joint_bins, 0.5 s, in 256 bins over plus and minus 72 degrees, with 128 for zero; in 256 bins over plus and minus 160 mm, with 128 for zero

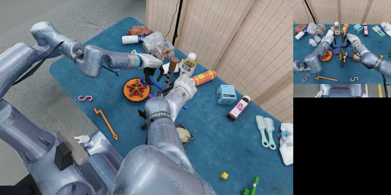R joints 108 -51 -5 -100 38 25 -27, 479 -26 273, -13 70 -70, 99 4 -15, 35, tips -8 94 119, -22 125 144, -24 79 88, -41 80 80, -57 82 66. L joints -70 -83 -68 -97 -38 78 94, 477 42 238, -13 -52 -84, 99 2 -16, 30, tips 0 97 120, 19 123 149, 19 78 80, 37 82 73, 54 83 64. Camera 181 -221 850, 32 34 -89, 73 -68 0

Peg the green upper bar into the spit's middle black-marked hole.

119 138 130 112 123 143 137 111 128 128 128 128 128 128 128 128 128 128 128 128 128 128 128 143 130 131 112 151 123 119 120 129 127 131 128 131 129 128 128 128 128 128 128 128 128 128
